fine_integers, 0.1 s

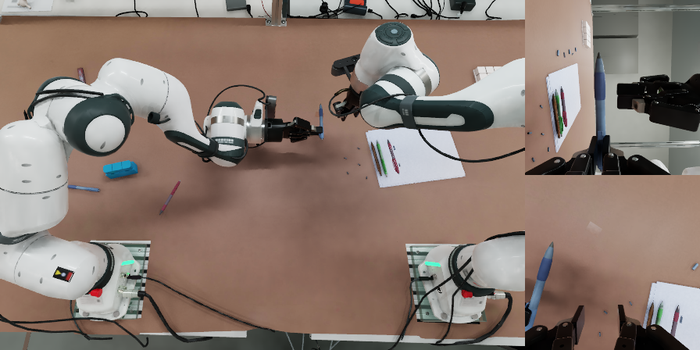R 448 -216 177, 3 -1 -100, 30 -95 2, 40. L 408 -123 146, -2 -100 0, 0 0 100, 10. Camera -38 56 1038, 32 0 -95, 0 -100 0
44753,-21608,17664,30871,4701,500,4029,40817,-12333,14572,15712,-133,-105,981

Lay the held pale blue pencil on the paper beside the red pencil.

44902,-16475,18592,31435,954,-28,4067,40812,-12330,14564,15713,-133,-103,10
